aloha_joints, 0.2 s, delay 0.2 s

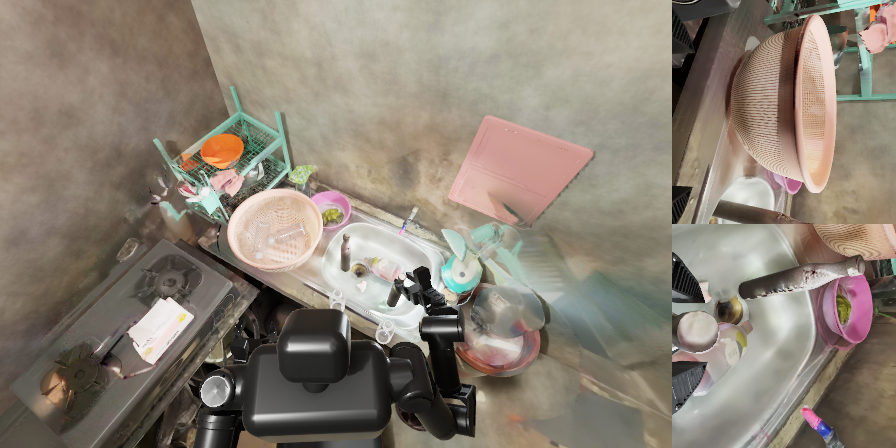R joints 19 -25 -24 -144 -8 67 43, 400 -312 817, 71 35 -62, 44 -90 0, 46. L joints 70 9 7 -148 7 -1 -5, 264 223 827, 95 -16 -27, -16 -99 0, 94. Camera -119 -47 2046, 54 -1 -84, -3 -100 -1
[1.228, 0.157, 0.116, -2.577, 0.125, -0.026, -0.080, 1.00, 0.330, -0.434, -0.416, -2.513, -0.140, 1.177, 0.754, 0.49]

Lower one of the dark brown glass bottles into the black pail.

[1.228, 0.157, 0.116, -2.577, 0.125, -0.026, -0.080, 1.00, 0.322, -0.434, -0.411, -2.511, -0.140, 1.189, 0.751, 0.25]
